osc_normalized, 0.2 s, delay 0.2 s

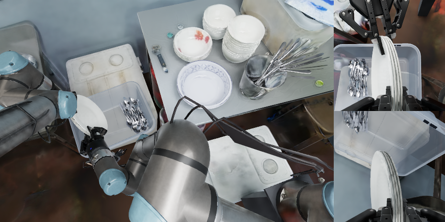R 507 214 -86, 84 27 -47, -44 85 -29, 18. L 592 249 -38, -10 -14 -98, -11 99 -13, 18. Camera 148 -4 756, 37 -13 -92, -32 -95 0

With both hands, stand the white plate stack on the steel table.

[0.095, -0.115, 0.216, -0.203, -0.027, 0.057, 0.99, 0.074, -0.064, 0.188, -0.207, -0.025, 0.063, 1.00]
